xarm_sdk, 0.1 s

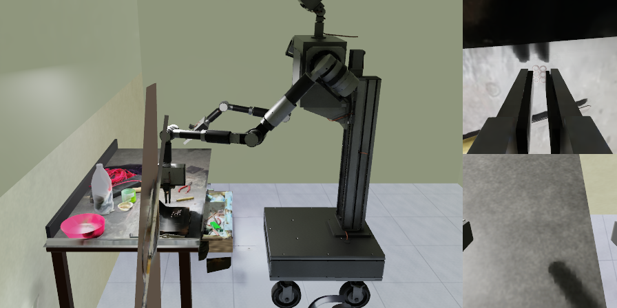R 716 -412 73, 74 0 -67, 0 -100 0, 82. L 724 315 39, 2 -1 -100, 100 4 2, 7. Base. Camera 442 2038 881, 1 -94 -34, -100 -1 0
right.set_servo_cartesian([715.7, -411.8, 73.0, 179.9, -47.9, -0.1])
right.set_gripper_position(850)
left.set_servo_cartesian([723.7, 315.5, 39.1, 178.7, 0.4, 92.2])
left.set_gripper_position(68)
base.move(0.0, 0.0, 0.0)

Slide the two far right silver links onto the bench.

right.set_servo_cartesian([715.7, -412.0, 73.0, 179.9, -47.9, -0.1])
left.set_servo_cartesian([729.8, 312.2, 37.5, 178.6, 0.4, 92.2])
left.set_gripper_position(46)
base.move(-0.1, 0.0, 0.0)
